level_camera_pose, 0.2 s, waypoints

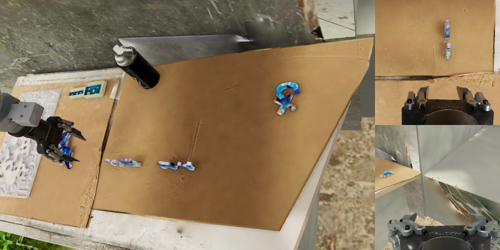R 372 481 46, -26 58 77, 95 -1 32, 101. L -608 623 310, -2 100 -1, -20 -1 -98, 56. Camera 704, -40 82 42, 90 44 0
R593620261474558577595499532101 L348656327498600499480499402056

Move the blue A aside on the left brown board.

L341656329498600499481499402057
